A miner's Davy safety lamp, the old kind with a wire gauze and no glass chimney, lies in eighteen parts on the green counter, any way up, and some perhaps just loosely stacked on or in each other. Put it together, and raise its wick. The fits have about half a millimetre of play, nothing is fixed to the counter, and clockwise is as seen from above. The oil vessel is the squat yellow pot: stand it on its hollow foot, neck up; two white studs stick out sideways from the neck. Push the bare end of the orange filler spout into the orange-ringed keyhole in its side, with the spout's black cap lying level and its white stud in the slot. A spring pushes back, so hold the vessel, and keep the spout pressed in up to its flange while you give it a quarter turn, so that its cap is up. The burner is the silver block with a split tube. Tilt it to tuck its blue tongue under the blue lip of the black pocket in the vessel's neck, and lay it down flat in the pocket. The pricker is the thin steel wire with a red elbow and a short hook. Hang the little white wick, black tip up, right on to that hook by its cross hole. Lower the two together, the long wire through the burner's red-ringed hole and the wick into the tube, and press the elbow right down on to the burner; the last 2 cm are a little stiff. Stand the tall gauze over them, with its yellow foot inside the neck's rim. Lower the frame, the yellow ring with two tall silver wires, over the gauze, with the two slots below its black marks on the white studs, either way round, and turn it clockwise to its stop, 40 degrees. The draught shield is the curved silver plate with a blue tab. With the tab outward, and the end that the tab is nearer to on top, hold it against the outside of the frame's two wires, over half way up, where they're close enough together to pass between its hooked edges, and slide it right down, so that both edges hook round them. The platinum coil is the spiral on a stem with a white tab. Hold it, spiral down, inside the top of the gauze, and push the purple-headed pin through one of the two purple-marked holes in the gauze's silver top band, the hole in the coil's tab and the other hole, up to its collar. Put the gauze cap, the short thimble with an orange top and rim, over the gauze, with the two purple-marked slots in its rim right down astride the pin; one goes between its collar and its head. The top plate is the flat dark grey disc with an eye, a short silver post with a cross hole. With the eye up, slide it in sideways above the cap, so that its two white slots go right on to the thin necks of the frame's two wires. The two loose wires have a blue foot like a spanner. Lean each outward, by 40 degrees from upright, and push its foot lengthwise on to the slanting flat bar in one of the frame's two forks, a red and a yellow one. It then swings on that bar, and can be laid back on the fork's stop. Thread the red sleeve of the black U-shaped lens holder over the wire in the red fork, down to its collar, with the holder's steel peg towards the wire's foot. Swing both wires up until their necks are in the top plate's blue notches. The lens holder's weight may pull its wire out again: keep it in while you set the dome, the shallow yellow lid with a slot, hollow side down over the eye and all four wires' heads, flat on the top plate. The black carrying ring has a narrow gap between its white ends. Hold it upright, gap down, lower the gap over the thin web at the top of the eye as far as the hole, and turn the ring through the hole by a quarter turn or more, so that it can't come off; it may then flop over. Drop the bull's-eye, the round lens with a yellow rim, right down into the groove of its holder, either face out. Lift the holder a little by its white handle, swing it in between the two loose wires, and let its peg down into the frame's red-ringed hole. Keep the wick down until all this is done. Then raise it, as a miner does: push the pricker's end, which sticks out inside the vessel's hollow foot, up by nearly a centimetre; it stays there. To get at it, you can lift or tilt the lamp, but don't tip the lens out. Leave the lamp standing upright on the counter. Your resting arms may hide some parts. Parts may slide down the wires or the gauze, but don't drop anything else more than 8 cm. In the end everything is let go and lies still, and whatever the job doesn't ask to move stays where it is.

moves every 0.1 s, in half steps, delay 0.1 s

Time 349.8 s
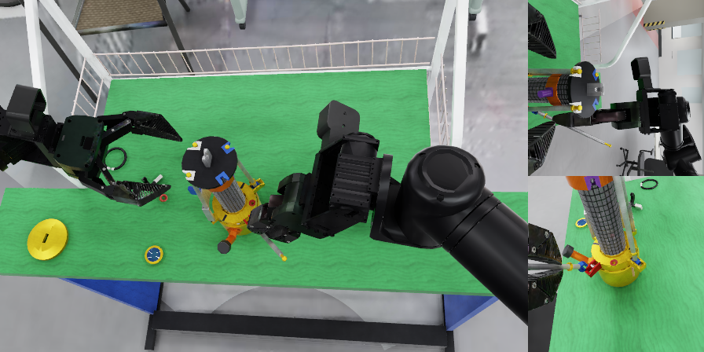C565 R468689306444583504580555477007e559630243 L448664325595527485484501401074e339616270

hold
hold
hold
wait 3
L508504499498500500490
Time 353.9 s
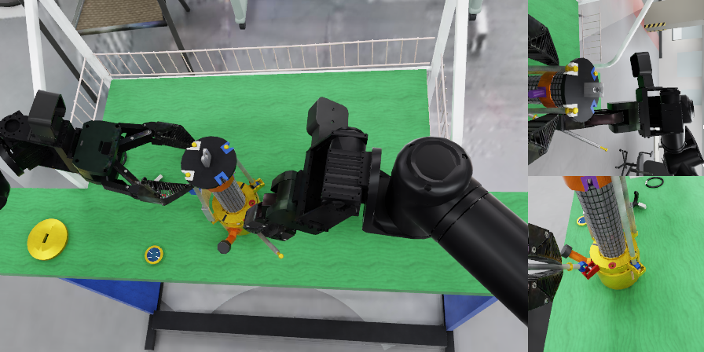C565 R467691307446584502582554481007e557631246 L453667324595526486485500401057e341617272

R496504502
R496504502
R498504502
R500504502
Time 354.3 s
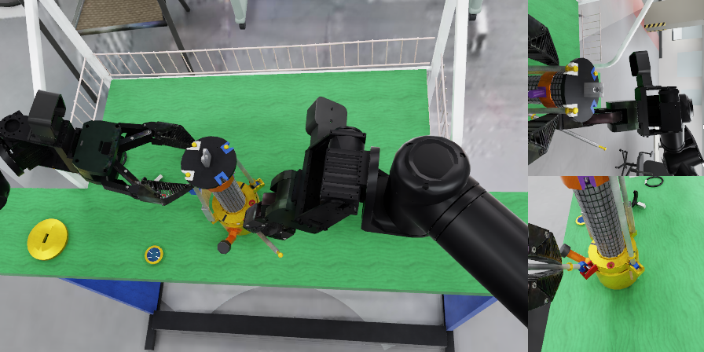C565 R466691307445584502582554482007e556631246 L453667324595526486485500401057e341617272

R500504502
R502504504
R502504504
R504504504
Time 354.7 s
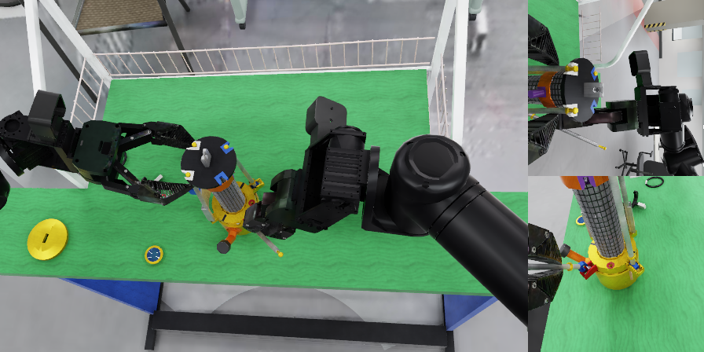C565 R466691307445584502582554482007e556631247 L453667324595526486485500401057e341617272

R504506504
R502506504502496496494
R502506504503492494494
R500508504505492494494
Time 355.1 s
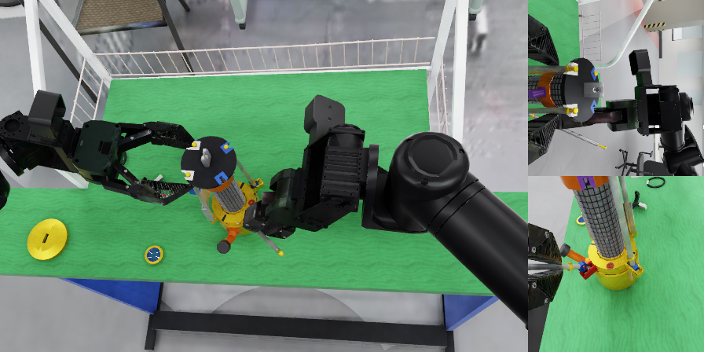C565 R466691307447585501584553487007e555631248 L453667324595526486485500401057e341617272

R500510502505494494494
R500510502500502498494
R500510502494510502494
R500512502491516507494
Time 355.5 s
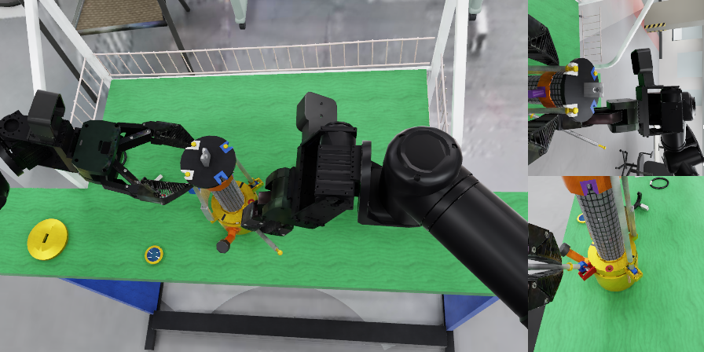C565 R466691308446584502583554484007e555631248 L453667324595526486485500401057e341617272

R500514504491518509494
R502514502493514507494
R502514502496508502494
R502516502500500496494
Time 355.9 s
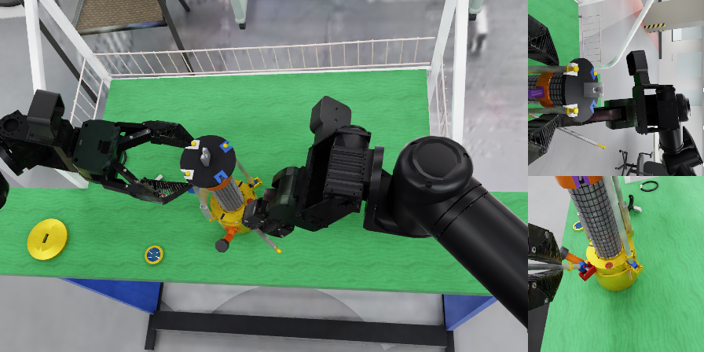C565 R465691308442581502579557478007e556632247 L453667325595526486486500401057e341617272

R502518502503494492494
R500518504503492492494
R502520504501496494494
R502520502 L502502498
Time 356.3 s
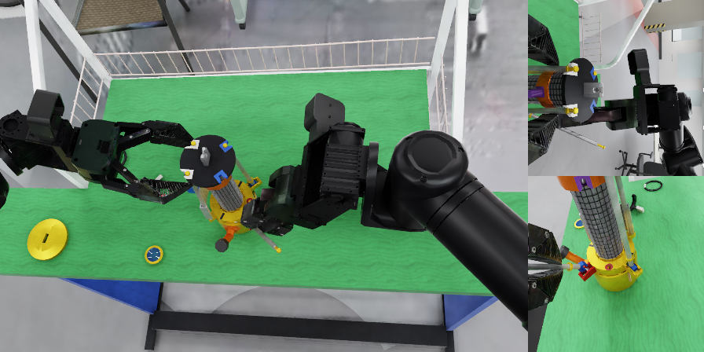C565 R464691309444583502581556483007e555632248 L453667325595526486486500401057e341617272

R508520495 L502502498
R510520495 L502502498
R510520495 L502502498
R510520495
R510520495
R510520495
R510520495
R509516493
R511510491
R513508489498502496495
R513504489
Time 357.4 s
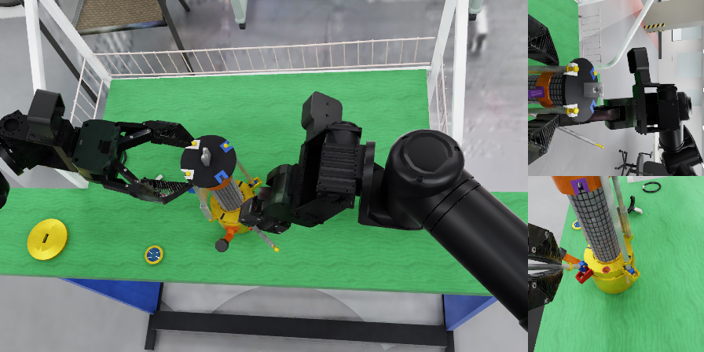C565 R466692308445583502582555482007e555631248 L453667325595526486486500401057e341617272

R507496491496502500495
R505492494
R504496496
hold
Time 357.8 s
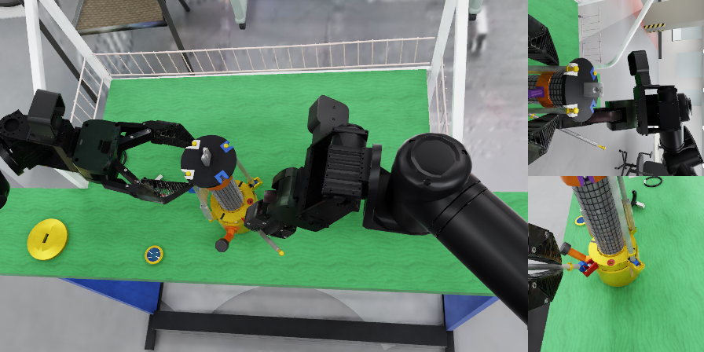C565 R467691307445583501582554481007e556631247 L453667325595526486485500401057e341617272

hold
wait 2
R500500504500500502495
R500500506
R500502506
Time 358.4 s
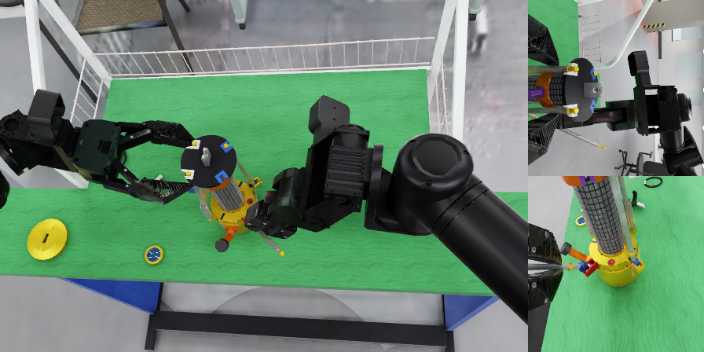C565 R467691307444583501581555480007e556631247 L453667325595526486485500401057e341617272

R496504504
R496504504
R496504504
R496504502
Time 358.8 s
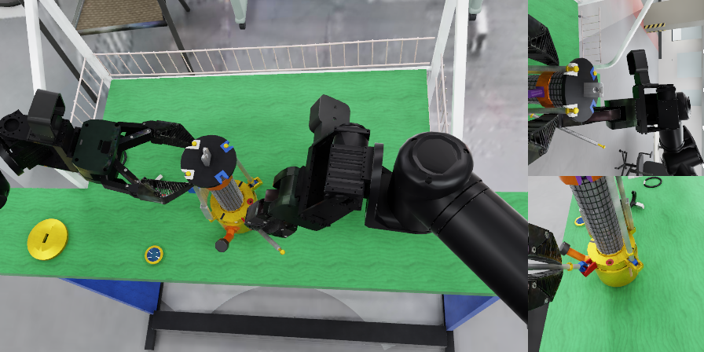C565 R466691308444583501581555481007e556631247 L453667325595526486485500401057e341617272

R498504500
R498504498
R498504498
R498502496
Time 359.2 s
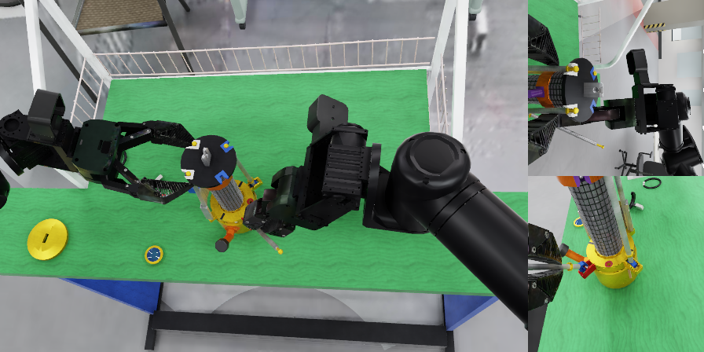C565 R466692308444583502581555481007e555631247 L453667325595526486485500401057e341617272

R496502496
R498504498498504504494
R500504500495508506495
R500504500495508508494
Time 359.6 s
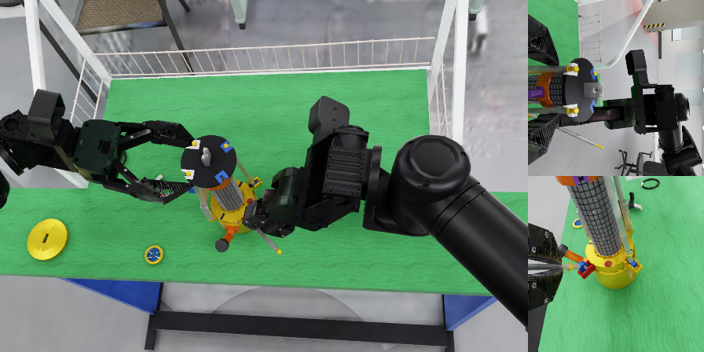C565 R466692308442582502579556477007e556632246 L453667325595526486485500401057e341617272

R500502504495508508495
R500504502500500500494
R498504502505490492494
R498506502509482487494
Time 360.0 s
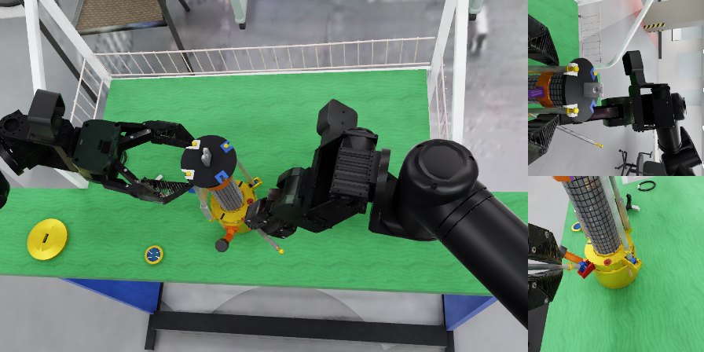C565 R466693308442581502579557478007e555632247 L453667325595526486485500401057e341617272

R498504502509480487494
R498504502507486491494
R496504502503492494494
R496504502498504502494
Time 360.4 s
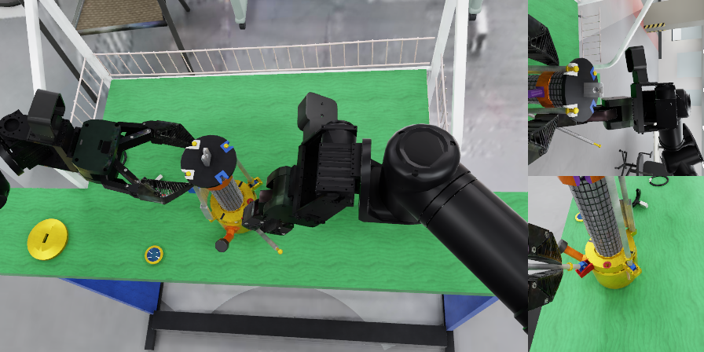C565 R465693309447585500585552489007e553632250 L453667325595526486485500401057e341617272

R496504504495512508494
R498504502495512506495
R498504502496506504495
hold
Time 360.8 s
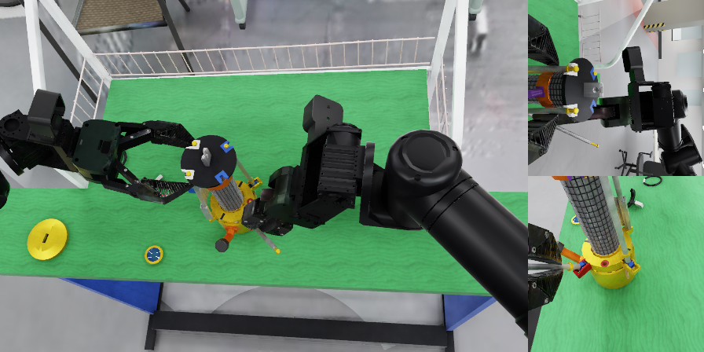C565 R465694309444583501581555481007e554632249 L453667325595526486485500401057e341617272

hold
hold
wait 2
R498502502
hold
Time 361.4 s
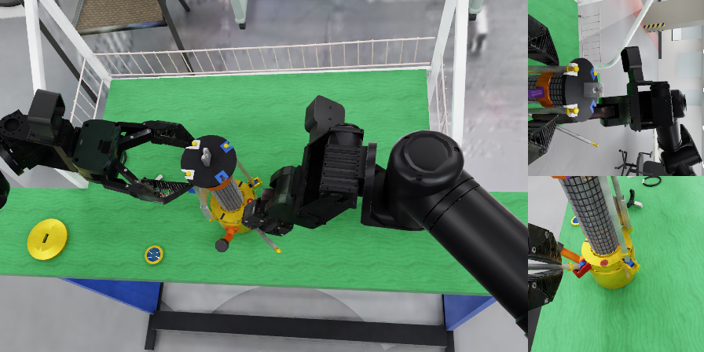C565 R465694309444583501581556481007e554632248 L453667325595526486485500401057e341617272

hold
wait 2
R500502500506500505495
R502502498515498509494
R504504496517498513494
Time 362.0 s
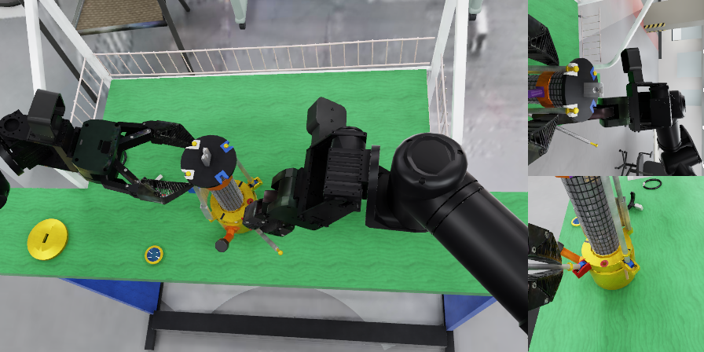C565 R465695309441580504579559485007e555633246 L453667325595526486485500401057e341617272

R502504496517500513495
R502504496517500513494
R502504496519500514495
R502504496519500514494
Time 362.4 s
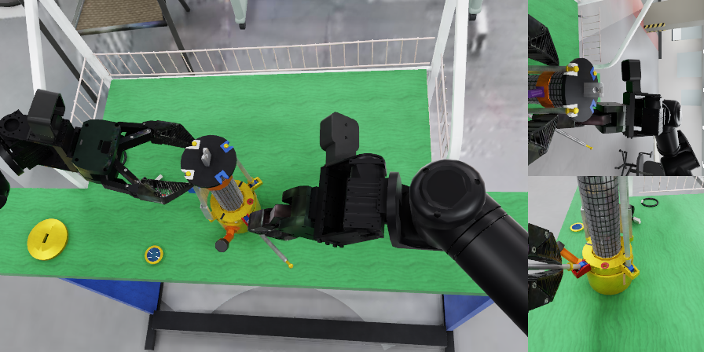C565 R466696308432572516572569495007e560633238 L453667325595526486485500401057e341617272

R502506496517502513494
R502506498517502513495
R502506498517500515494
R502506498517500515495
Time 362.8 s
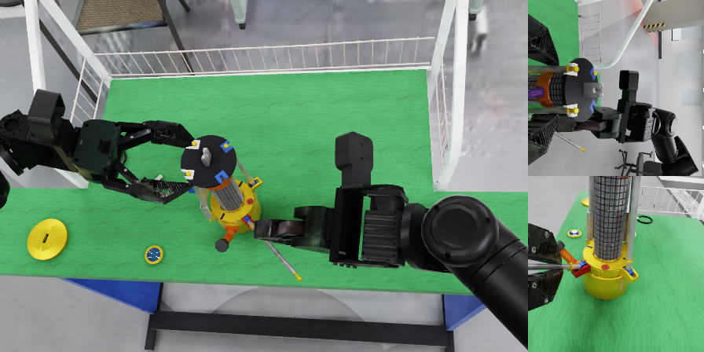C565 R466697308426563523565576503007e563634231 L453667325595526486485500401057e341617272

R502506498517502513495
R500504498519502512494
R500504498519500514495
R500506498517500515494
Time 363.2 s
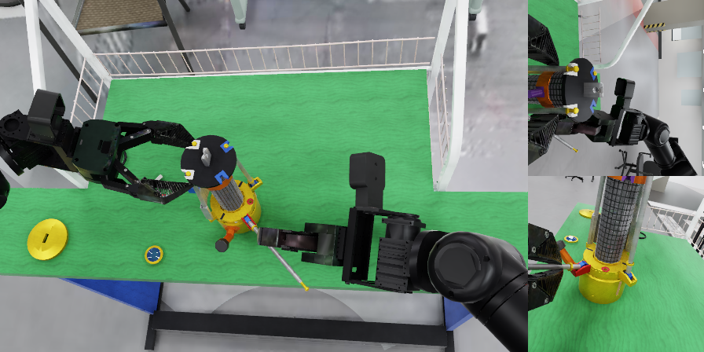C565 R467699307420552531558580514007e564635225 L453667325595526486485500401057e341617272

R500504500517502515494
R500502500509502507495
hold
hold
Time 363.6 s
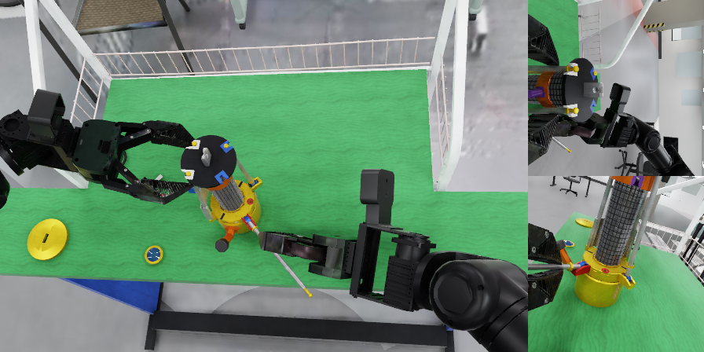C565 R467700307418544535553583519007e564636222 L453667325595526486485500401057e341617272

hold
R498498500502500500514
R498498500502500500509 L500500500
R500498500500500500507
hold
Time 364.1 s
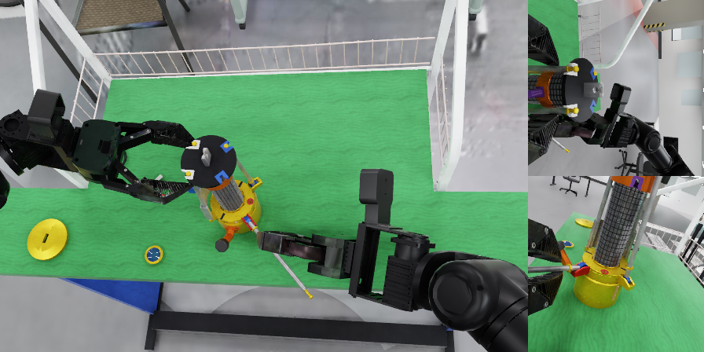C565 R466699307418544536553583520014e564635222 L453667324595526486485500401057e341617272

hold
hold
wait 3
L498500500500500500516
L498498502500500500516
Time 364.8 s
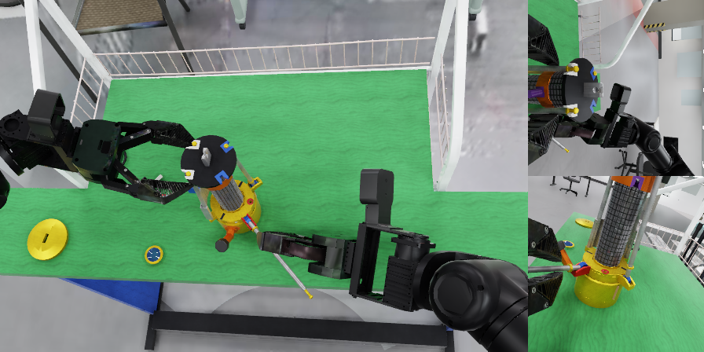C565 R466699307418544536553583520015e565635222 L453667324595526486485500401057e341617272

L498498502500500500514
L499494506500498500507
L499494508
L499492508
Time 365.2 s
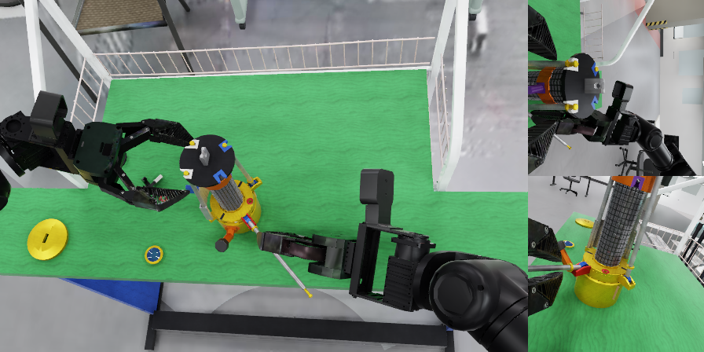C565 R466699307418544536553583520015e565635221 L453668323595527485484499401071e341617272

L497492510
L497492510
L499492508
L499492508
L497492510
L497492510
L499492510
L499492510
L497492510
L497492510
L497492510
L499492510
L499492510
L499492508
L499492508
L499492506
L499492506
L499492508
L499492508
L499492508
L501492508
R506496498 L479488510
R510494495 L459484511
R517490493 L449484516
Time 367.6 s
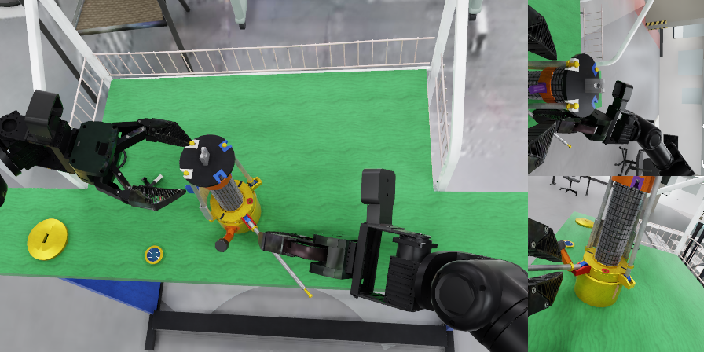C565 R468699307418545536554582520015e566634221 L449666324595527485485499401071e339616270

R521486488 L455484514504496500500
R531482485502498500500 L465504517507484507500
R535480483 L477522516509476513500
R531482487514490495500 L483532507511474515500
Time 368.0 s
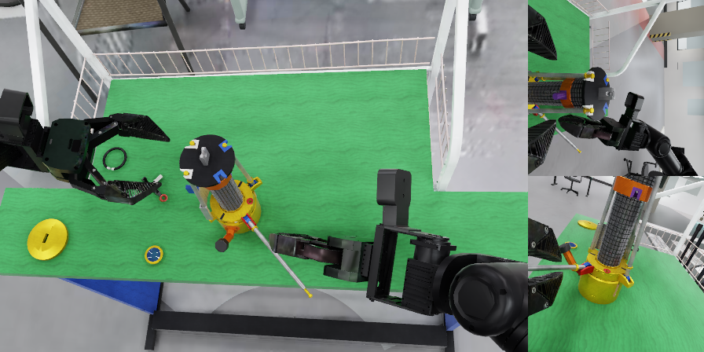C565 R474695304418545535553582521015e569629219 L442668328595532496495502400071e334614265

R523482492523484488500 L481536508511472515500
R520480496527482488500 L479536508511472515500
R522476498529482488500 L478538506511474517500
R524478496529482486500 L474542504509472517500
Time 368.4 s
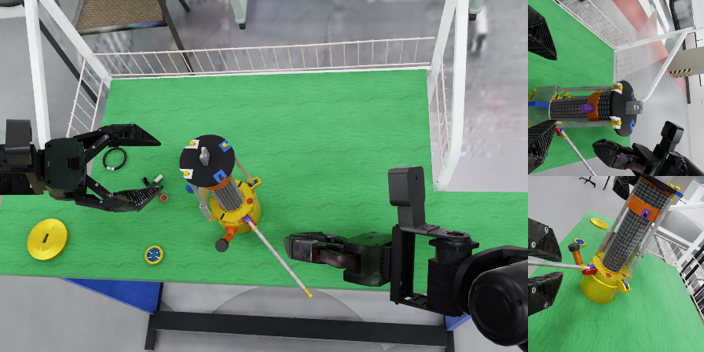C565 R480692303418546533557569545015e572622217 L436677331587544523519513403071e328611258

R524476496529480488500 L474542504511472515500
R522476496529480488500 L472544502511474515500
R524478496529482488500 L472544502511474517500
R522476494529480488500 L468542503511472517500
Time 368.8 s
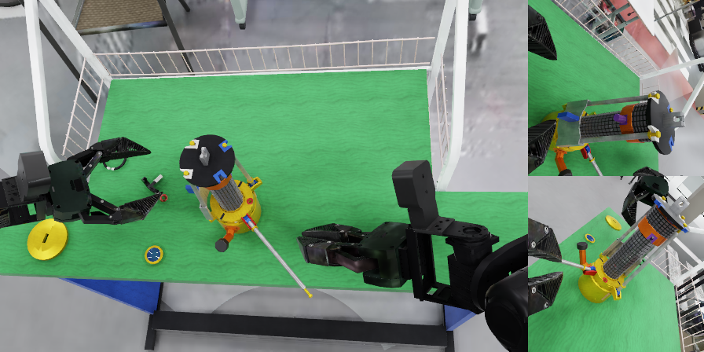C565 R486687302418548532555551566015e575616214 L429687334574551544536526410071e326611254

R523480490529480488500 L468540499511472515500
R523480492529482488500 L462542497511472517500e495516482
R523482490527482488500 L459542495511472517500e497518484
R523480488527480488500 L455536496511472515500
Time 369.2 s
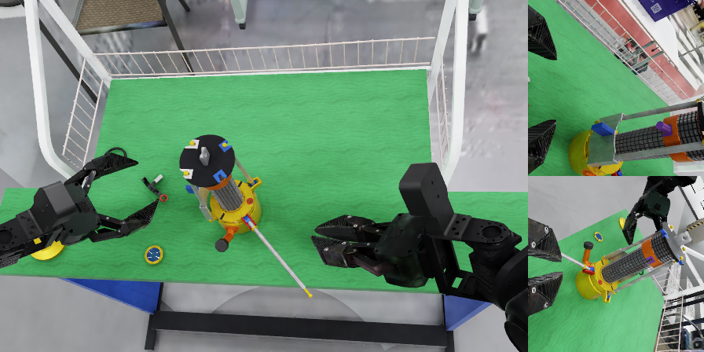C565 R491683302418549531550532581015e576610212 L421695334557554561549537421071e325613251

R523482490529480488500 L451536494511472515500
R523484490527482488500 L447536490511474513500
R523486488525482490500 L443536487511474513500
R517492491515488493500 L461524489507482509500
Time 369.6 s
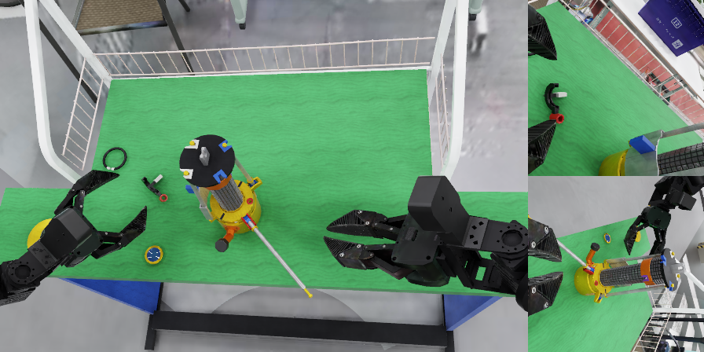C565 R496679300419550530539508592015e577604210 L408702333536553577560550437071e325616250

R517494493517490493500 L491510493
R521488490525484490500
R529486490527482488500
R529486490529482488500
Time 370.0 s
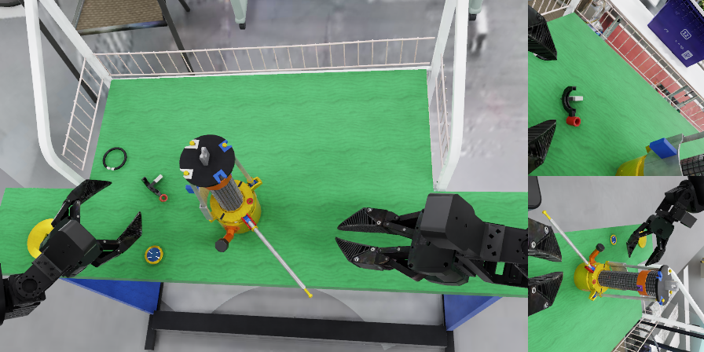C565 R500676299419550531530490595015e578601209 L408703332535553577560551438071e325616249

R529488490529482488500
R527488490527482488500
R518494495516490495500
R516496497514492495500
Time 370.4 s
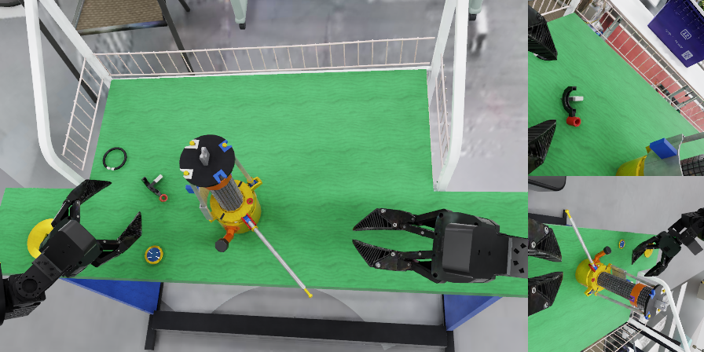C565 R505673298419550531518471594015e578597208 L408703332534553577560551438071e325616249

R515494493517488493500
R518494495515490493500
R512498497510494497500
R510498497510494497500
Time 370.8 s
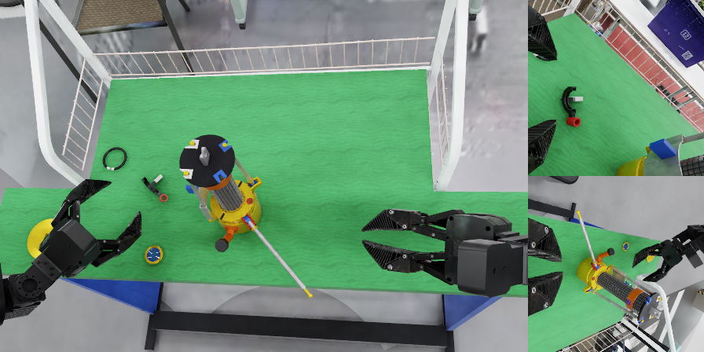C565 R508671297419551531510460591015e578597208 L408703333534553577560551438071e325616249

R510496495512492495500
R512494497514492495500
R514494497514492495500
R512496497510494497500
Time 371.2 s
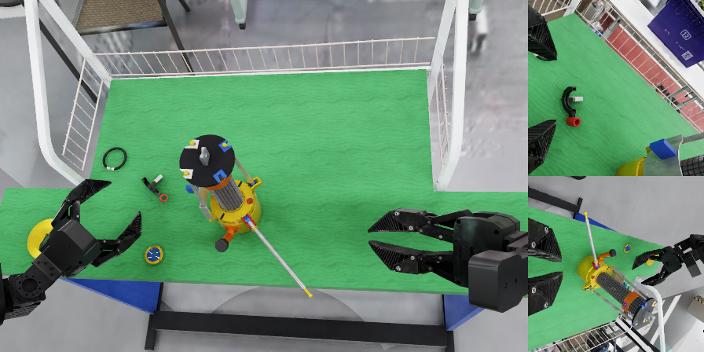C565 R510670297419550531502451587015e578596208 L408703333534553577560551438071e325616249

R506500500
hold
hold
hold
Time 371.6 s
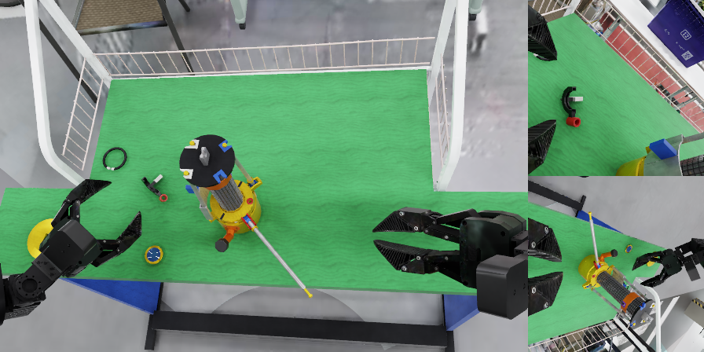C565 R511670297419550531502450586015e578597208 L408703333534553577560551438071e325617250

hold
L502504506500500500460
L507508513502500500460
L507510517502502500460
L505512518502502500472
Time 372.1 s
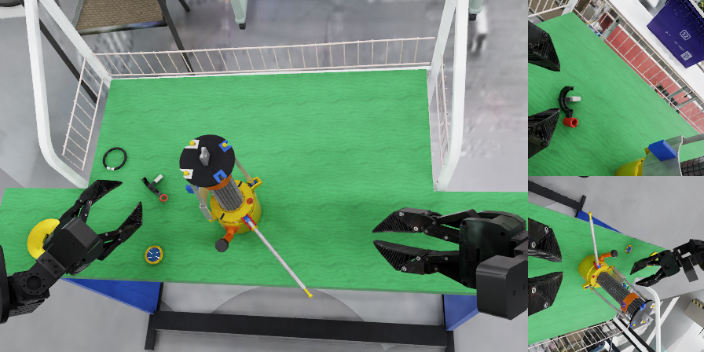C565 R511670297419550531502450586015e578597208 L410704334535552578560551438034e327618251

L504512520502500500485
L505512518500500500492
L503508512
L503506510
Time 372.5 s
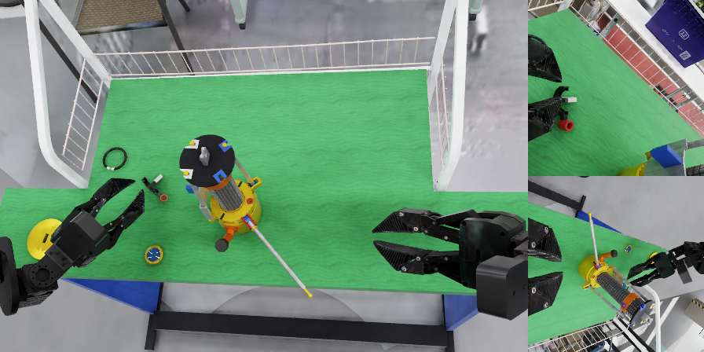C565 R511670297419550531502450586015e578597208 L411706338535552578560551439020e329620254

L503506512
L505508514
L503508514
L503508512
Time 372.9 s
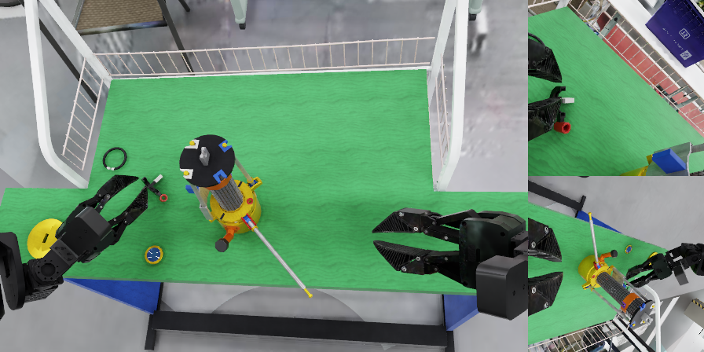C565 R511670297419550531502450586015e578597208 L412708340535552578560551439020e330621255

L501506508
L500502504
hold
hold
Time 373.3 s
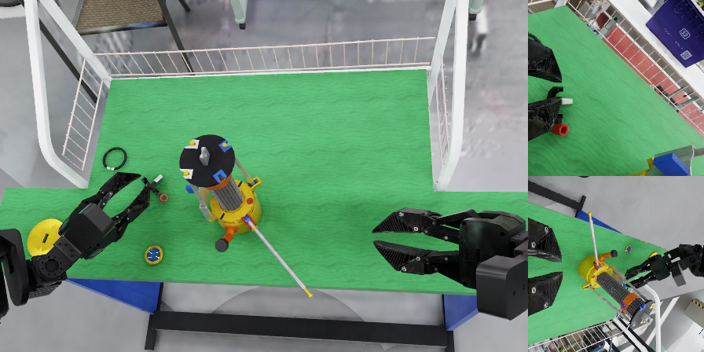C565 R511670297419550531502450586015e578597208 L412708341535552578560551439020e330622256

hold
L500502500500500500480
L500500500500500500480
L500500500500500500488
L500502500500500500494
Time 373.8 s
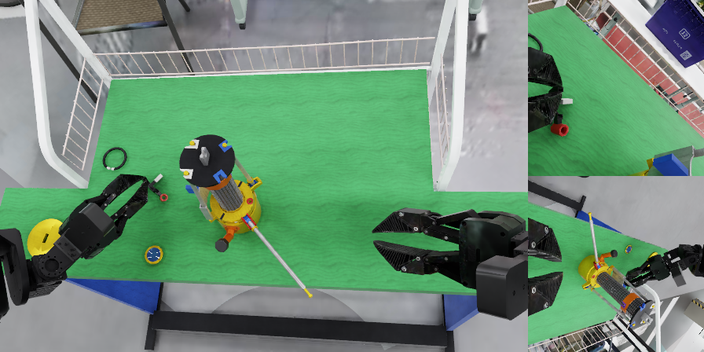C565 R511670297419550531502450586015e578597208 L412708341535552578560551439007e330621255

L500502500500500500494
L500502498500500500494
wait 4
L500486500
L500470500
L500452504
L502446504
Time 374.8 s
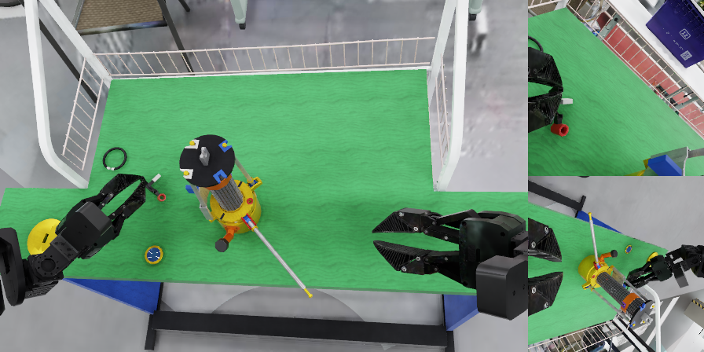C565 R511670297419550531502450586015e578597208 L412704341535552578560551438007e329620255

L502466504
L504486502
hold
hold
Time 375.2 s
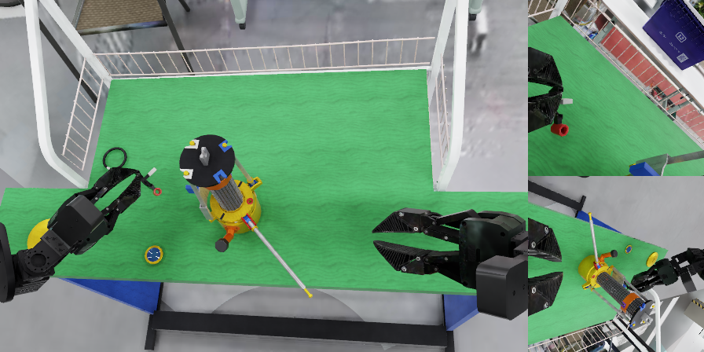C565 R511670297419550531502450586015e578596208 L412700341535552578560551439007e328617253

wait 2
R498500500508500495505 L510488475504504500494
R494502500513498491505 L522478450506508498494
R494500499509498493500 L520488454504508498494
R492502503512500495500 L522486454504508498494
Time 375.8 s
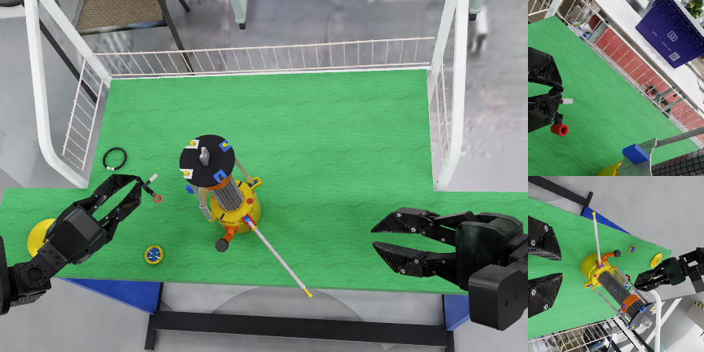C565 R510670297421551533499444583019e578595208 L415697335539549578558553438007e326617251

R492504503515500493500 L528480446506508500494
R490504501517498491500 L535480435506512500494
R494502500511500493500 L524488454504508500494
R490502503510500495500 L525488458504508502494
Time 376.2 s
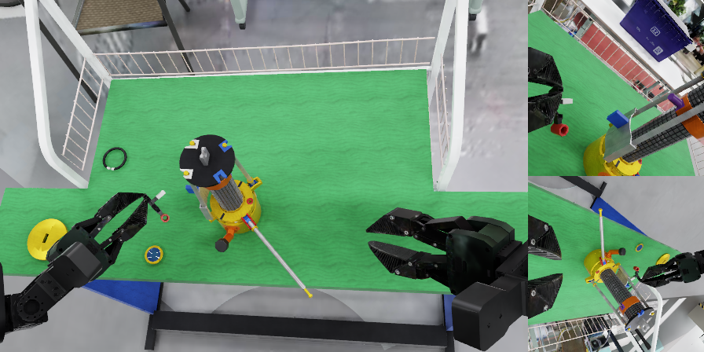C565 R509671298424552539495435576019e578593207 L421692324544545578554556437007e325616248

R488506503515498491500 L536480451508512503494
R484504503517498491500 L543478442508514503494
R490502501510500495500 L529488459504510504494
R488502503512500495500 L535488465504512504494
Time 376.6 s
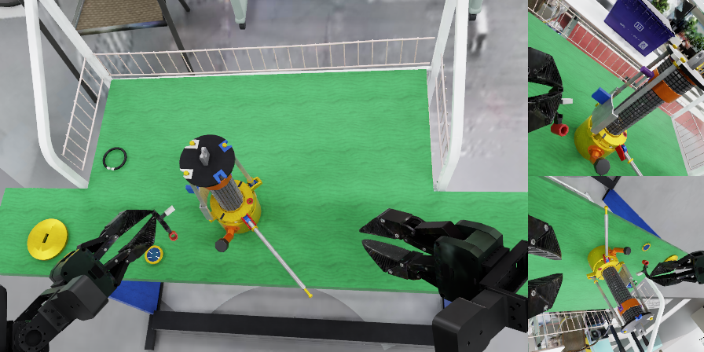C565 R506672298427552544491428569019e578591207 L427689315549542576546561436007e325617248

R486506505517500491500 L549482460508516503494
R480506504517498491500 L560478453508520503494e508520503
R486504501509498493500 L538488469504512504494e506516498
R494500500 L540488477506512500494
